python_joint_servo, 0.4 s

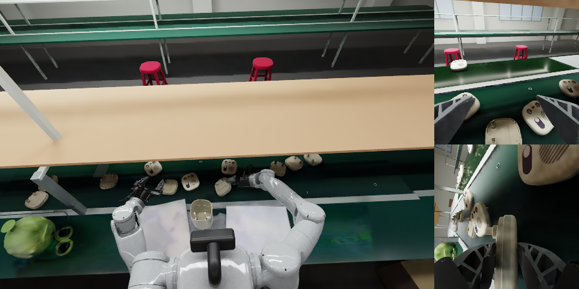R joints -31 -43 8 -69 126 41 13, 520 -100 63, 30 81 -50, 3 -53 -85, 25. L joints 96 -76 -121 -126 -5 49 -45, 458 301 240, 92 -28 -29, -29 -96 2, 79. Camera -105 -14 1142, 66 -2 -75, -5 -100 -2
right.servo_j([-0.549, -0.749, 0.136, -1.202, 2.205, 0.709, 0.223])
right.gripper.move(0.025)
left.servo_j([1.668, -1.324, -2.105, -2.206, -0.088, 0.857, -0.791])
left.gripper.move(0.079)

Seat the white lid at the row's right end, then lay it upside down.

right.servo_j([-0.568, -0.778, 0.135, -1.171, 2.185, 0.694, 0.246])
right.gripper.move(0.049)
